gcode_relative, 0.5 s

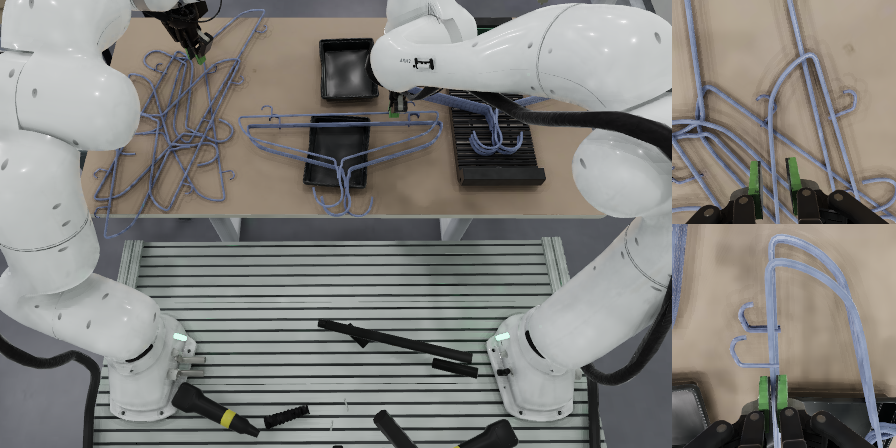R 481 -118 84, -2 1 -100, -100 -2 2, 4. L 646 347 80, -1 0 -100, -55 -83 1, 20. Camera -192 7 945, 42 0 -91, 0 -100 0

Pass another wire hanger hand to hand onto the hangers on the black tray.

T1 G91 G1 X-2.0 Y-10.6 Z-11.4 A0.3 B0.1 C0.5 S0.0
T2 G91 G1 X-0.5 Y0.2 Z-21.6 A0.0 B0.0 C0.0 S19.6
